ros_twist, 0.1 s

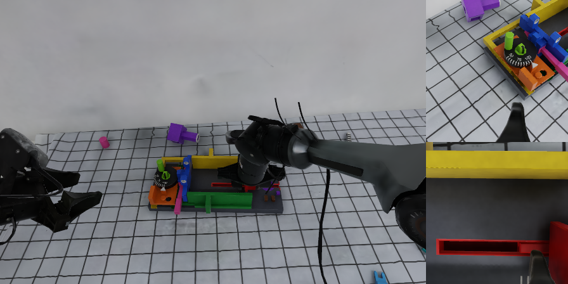R 388 -31 45, 26 -1 -96, -4 -100 0, 34. L 276 272 207, 60 -49 -63, -63 -77 1, 59. Camera 24 39 577, 69 2 -72, -1 -100 -4

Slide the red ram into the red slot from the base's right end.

right_twist: {linear: {x: 0.002, y: 0.042, z: 0.000}, angular: {x: 0.00, y: 0.00, z: 0.00}}
right_gripper: {position: 0.033}
left_twist: {linear: {x: 0.000, y: 0.000, z: 0.000}, angular: {x: 0.00, y: 0.00, z: 0.00}}
left_gripper: {position: 0.060}
